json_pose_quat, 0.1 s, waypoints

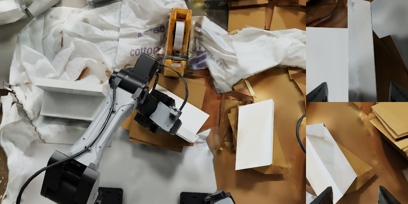R 162 -408 280, 35 -16 -92, -60 -80 -9, 43. L 246 -35 139, -28 -58 -76, -87 49 -6, 59. Camera 148 2 983, 17 1 -98, 5 -100 0
{"right": {"position": [0.162, -0.408, 0.280], "rotation": [0.021, 0.927, -0.317, 0.198], "gripper": 0.043}, "left": {"position": [0.246, -0.035, 0.139], "rotation": [0.284, 0.466, -0.814, 0.196], "gripper": 0.059}}

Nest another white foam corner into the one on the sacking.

{"right": {"rotation": [0.020, 0.929, -0.313, 0.197], "gripper": 0.044}, "left": {"position": [0.238, -0.045, 0.121], "rotation": [0.304, 0.480, -0.801, 0.186], "gripper": 0.060}}
